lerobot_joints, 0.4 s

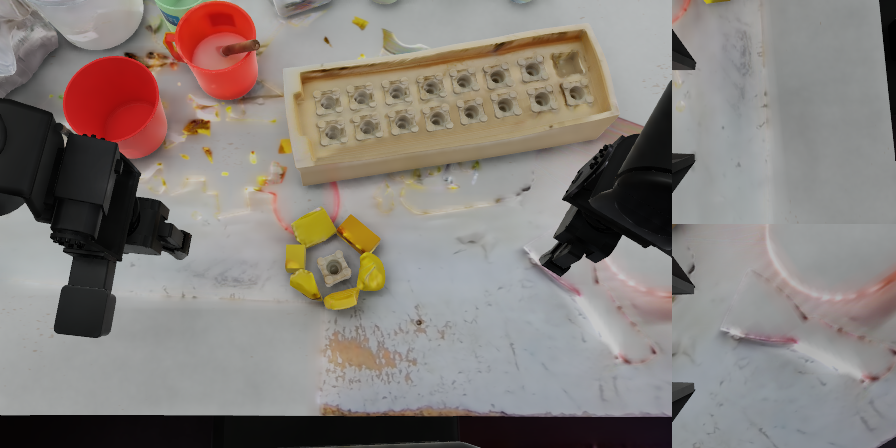R joints -104 -61 116 -119 90 -72 4, 330 -291 134, -1 -1 -100, -83 55 0, 65. L joints -79 65 -94 -114 -26 -44 -73, 319 230 143, -1 0 -100, 11 99 0, 63. Camera 155 -5 857, 26 1 -97, 0 -100 -1
{"right_j1.pos": -104.1, "right_j2.pos": -60.8, "right_j3.pos": 116.2, "right_j4.pos": -119.0, "right_j5.pos": 90.0, "right_j6.pos": -72.3, "right_j7.pos": 3.6, "right_grip.pos": 61, "left_j1.pos": -78.6, "left_j2.pos": 65.1, "left_j3.pos": -94.1, "left_j4.pos": -114.4, "left_j5.pos": -26.0, "left_j6.pos": -43.7, "left_j7.pos": -72.6, "left_grip.pos": 59}

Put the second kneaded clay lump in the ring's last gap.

{"done": true}
